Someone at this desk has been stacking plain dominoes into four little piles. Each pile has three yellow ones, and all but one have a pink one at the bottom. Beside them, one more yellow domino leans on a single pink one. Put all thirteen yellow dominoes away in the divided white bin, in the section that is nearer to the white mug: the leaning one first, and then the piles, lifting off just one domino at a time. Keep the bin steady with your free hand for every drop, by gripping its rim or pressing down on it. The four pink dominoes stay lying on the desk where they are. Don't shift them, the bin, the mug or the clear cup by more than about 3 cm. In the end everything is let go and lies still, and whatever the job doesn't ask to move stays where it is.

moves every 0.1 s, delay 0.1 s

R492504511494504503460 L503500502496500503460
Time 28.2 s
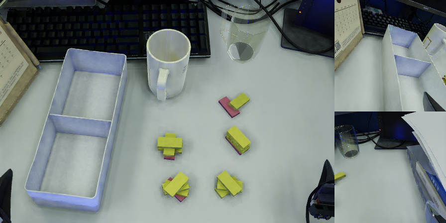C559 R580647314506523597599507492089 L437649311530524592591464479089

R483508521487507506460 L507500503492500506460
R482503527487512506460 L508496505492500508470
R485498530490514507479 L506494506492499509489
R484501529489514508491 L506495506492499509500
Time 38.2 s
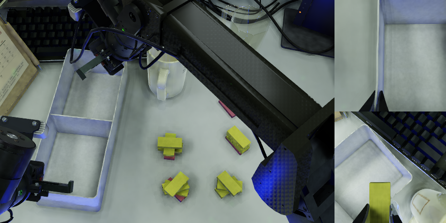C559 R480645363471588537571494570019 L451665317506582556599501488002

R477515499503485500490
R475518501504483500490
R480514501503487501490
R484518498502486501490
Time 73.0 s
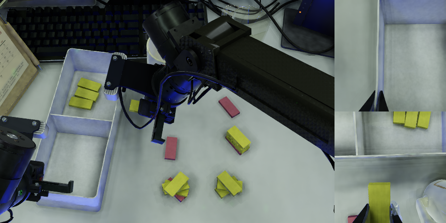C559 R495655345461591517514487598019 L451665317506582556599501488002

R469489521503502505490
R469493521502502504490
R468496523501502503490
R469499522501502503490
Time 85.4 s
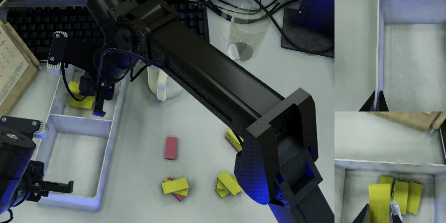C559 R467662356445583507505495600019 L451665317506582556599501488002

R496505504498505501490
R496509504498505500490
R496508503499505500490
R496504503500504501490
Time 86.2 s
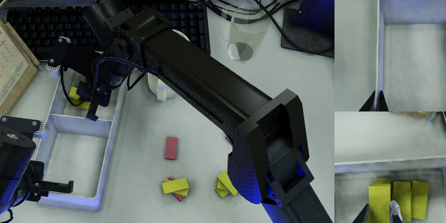C559 R466668357447585508516501599019 L451665317506582556599501488002

R497499502
R497497502
R496496502
R497496502
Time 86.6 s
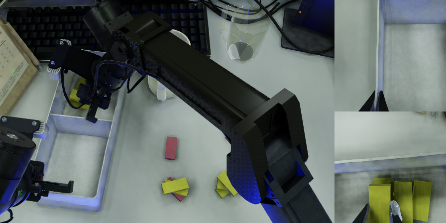C559 R466670357448585508517502598019 L451665317506582556599501488002

R497496502
R499497501
R499497501
R500498500
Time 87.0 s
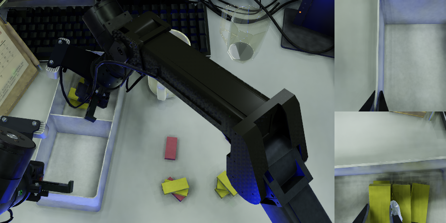C559 R465669358447584509517501599019 L451665317506582556599501488002

R500499500
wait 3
R500498500500500500516
R500498500500500500516
R503479497503497500512
R506460494505493500500
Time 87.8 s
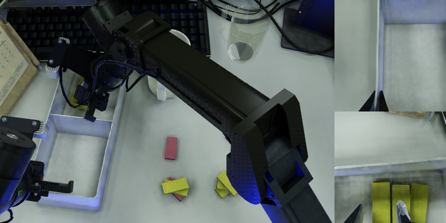C559 R465668358447584509517500599033 L451665317506582556599501488002

R517454483507491499500
R527461473507490498500
R531481471506491497500
R529495475505492497500
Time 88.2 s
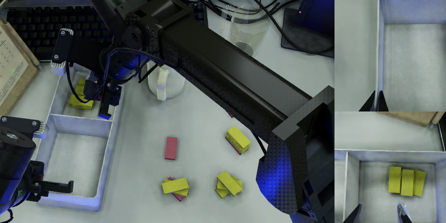C559 R472653350447584509507493600034 L451665317506582556599501488002

R528503477504493497500
R527507477503493496500
R526507477503493496500
R526510477502493495500
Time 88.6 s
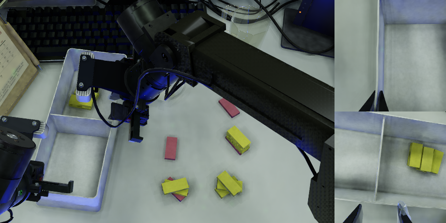C559 R483653340450586508497489599034 L451665317506582556599501488002

R527512477501494494500
R527513477500494493500
R527514476499494492500
R528515475498493491500
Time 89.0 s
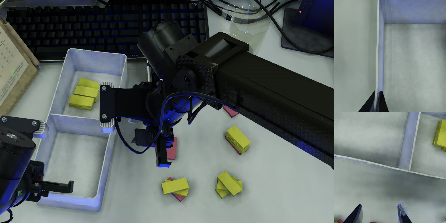C559 R493656331456590505489489599034 L451665317506582556599501488002

R529516474497493490500
R529516474496493490500
R527518476495494490500
R524519480495494491500
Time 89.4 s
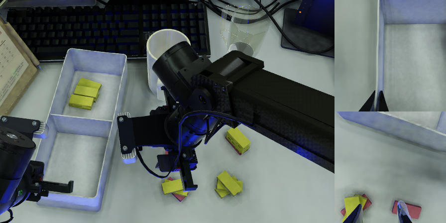C559 R503661321465594499480494598034 L451665317506582556599501488002

R520518483496495492500
R516514486496496493500
R513511488497497494500
R509508492498497496500
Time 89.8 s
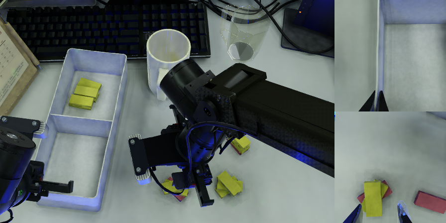C559 R509665316473596494475499597034 L451665317506582556599501488002

R506509494498498497500
R503510497
R502512498
R502513498
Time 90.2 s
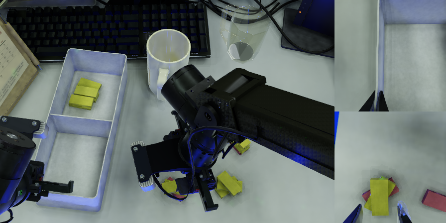C559 R510667315475597493473500596034 L451665317506582556599501488002

R502512498
R502511498
R502511498
R503510497
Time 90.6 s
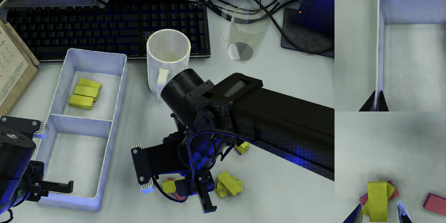C559 R510670315475597493473500596034 L451665317506582556599501488002

R503507498
R502506498
R502505498
R502505498
R502505498
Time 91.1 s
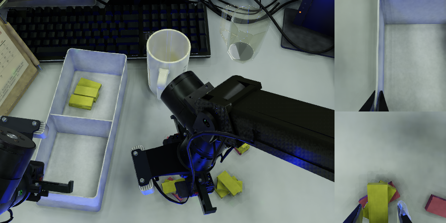C559 R510671315476597493473500596034 L451665317506582556599501488002

R502503498
R502502498
R501501499
hold
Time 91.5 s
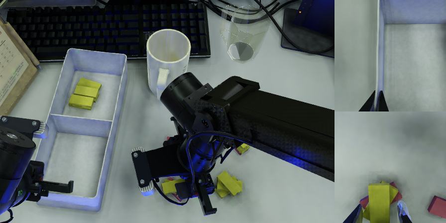C559 R511672314476597492472501596034 L451665317506582556599501488002

hold
hold
hold
R500501500500500500476
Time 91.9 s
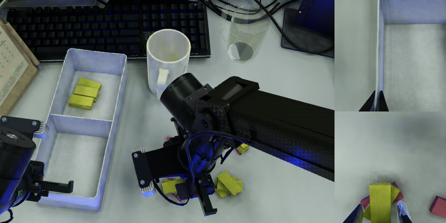C559 R511672314477597492472502596034 L451665317506582556599501488002

R500502501500500500476
R500501501500500500486
R500501501500500500491
R495488506503504504491
